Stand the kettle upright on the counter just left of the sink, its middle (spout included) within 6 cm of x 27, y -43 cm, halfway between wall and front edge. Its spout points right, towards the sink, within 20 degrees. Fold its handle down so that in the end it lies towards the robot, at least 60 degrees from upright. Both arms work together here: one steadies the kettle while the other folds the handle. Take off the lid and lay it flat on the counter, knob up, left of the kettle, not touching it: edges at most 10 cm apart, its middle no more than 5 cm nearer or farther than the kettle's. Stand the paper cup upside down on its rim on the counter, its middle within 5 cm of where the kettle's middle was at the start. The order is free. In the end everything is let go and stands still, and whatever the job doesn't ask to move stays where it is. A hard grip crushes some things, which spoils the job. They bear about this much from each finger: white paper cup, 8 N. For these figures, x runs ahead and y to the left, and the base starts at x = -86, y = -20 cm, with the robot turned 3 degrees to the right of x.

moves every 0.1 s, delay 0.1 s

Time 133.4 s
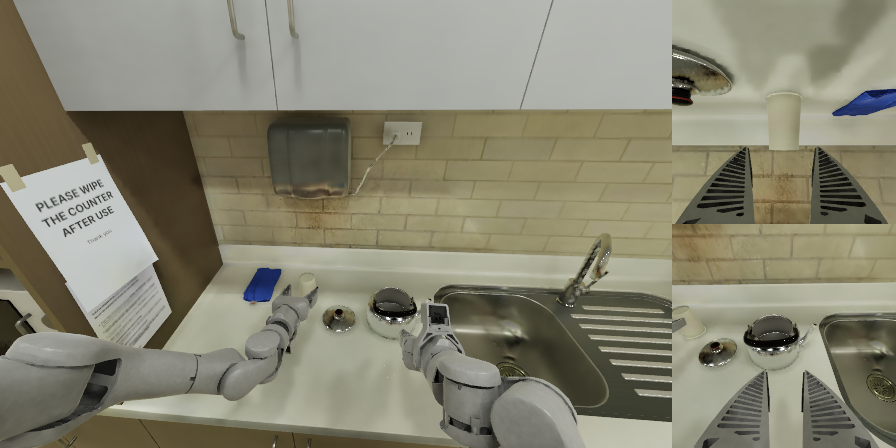C530 R547646360508565575599500489045e557611222 L471658416513531594401500514082e416572301 E500530

L493464466
L494471474
L497485486
L498494495
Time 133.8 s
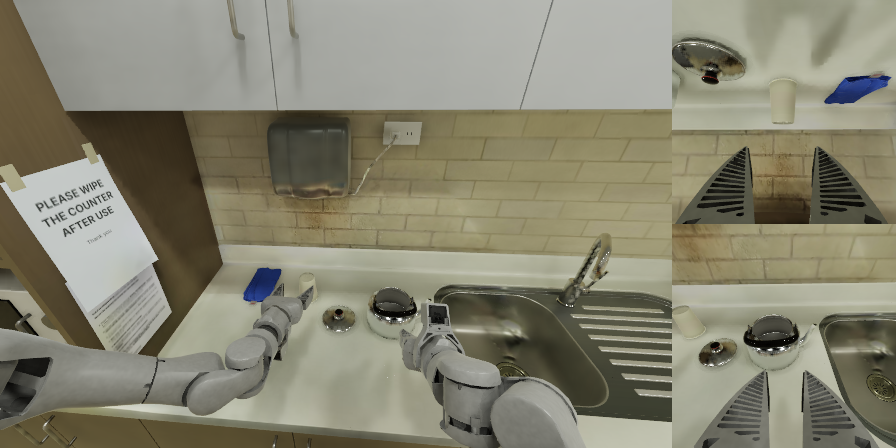C530 R547646360508565575599500489045e557611222 L469645404513531594401501514082e403564296 E500530

hold
hold
L502500499
L502500499
hold
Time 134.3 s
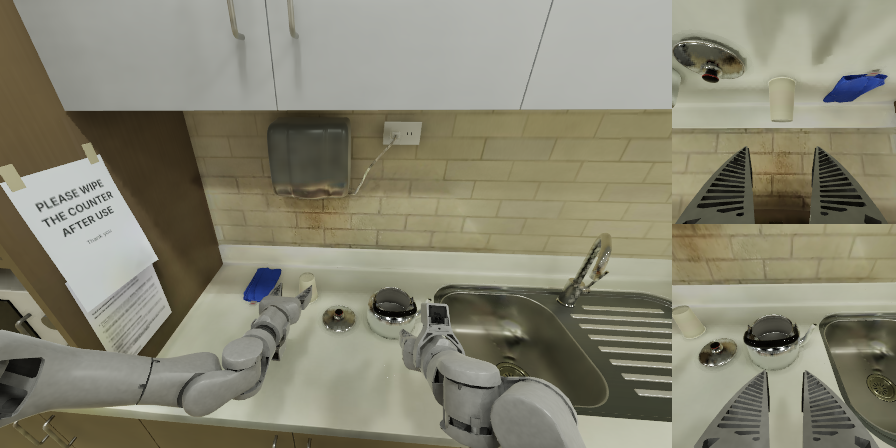C530 R547646360508565575599500489045e557611222 L468644403513531594401500514082e402563296 E500530

hold
hold
hold
hold
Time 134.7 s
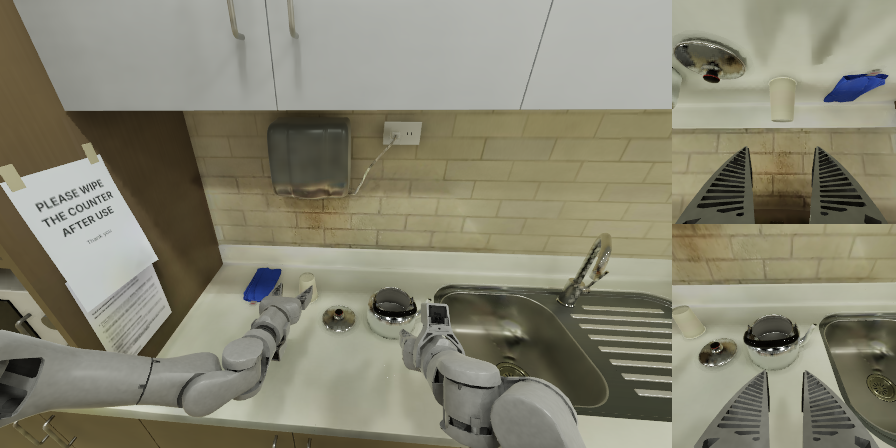C530 R547646360508565575599500489045e557611222 L469644403514531594401500514082e402563296 E500530

hold
hold
hold
hold
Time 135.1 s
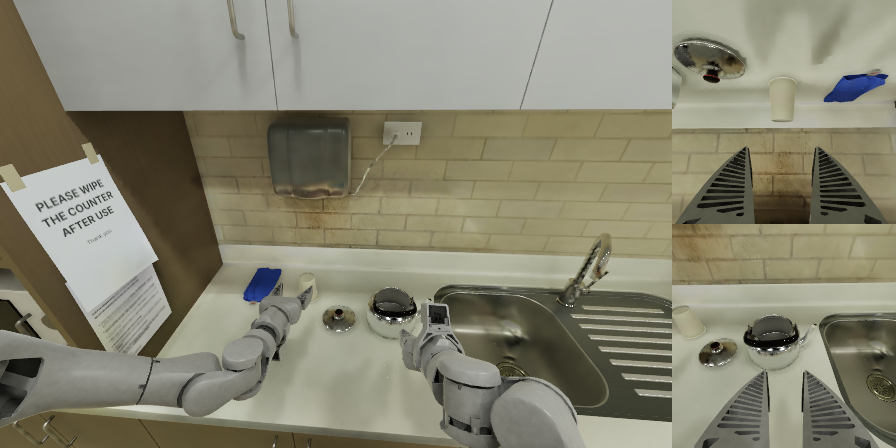C530 R547646360508565575599500489045e557611222 L469644403514531594401500514082e402563296 E500530

hold
hold
hold
hold
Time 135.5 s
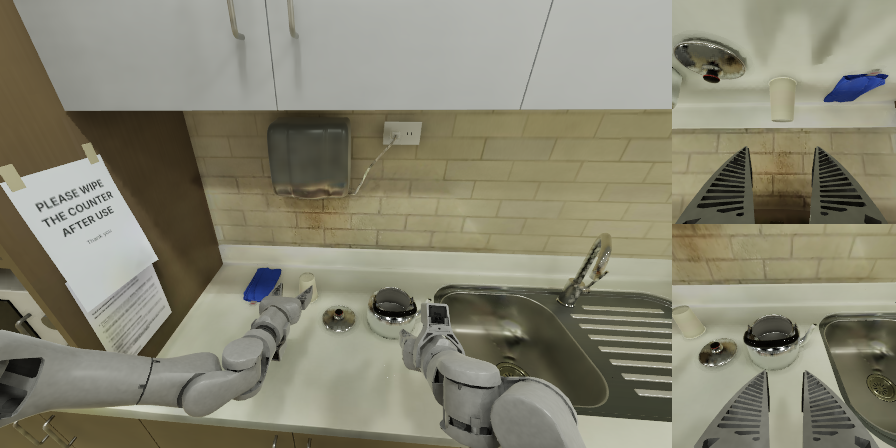C530 R547646360508565575599500489045e557611222 L469644403514531594401500514082e402563296 E500530

done
